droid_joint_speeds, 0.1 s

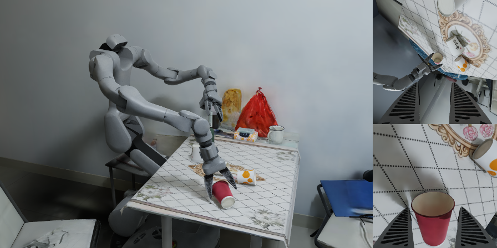R joints -19 -45 -80 -59 -23 13 54, 683 -308 44, 33 4 -94, 80 52 30, 113. L joints 66 54 12 -109 100 -57 23, 537 58 272, 37 -84 -41, 66 54 -52, 75. Camera 1008 -1664 878, -33 88 -34, 94 35 0

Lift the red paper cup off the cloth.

[0.00, 0.00, 0.00, -0.01, 0.00, 0.00, 0.00, 0.05, 0.00, 0.00, 0.01, 0.01, 0.01, 0.01, 0.00, 0.34]
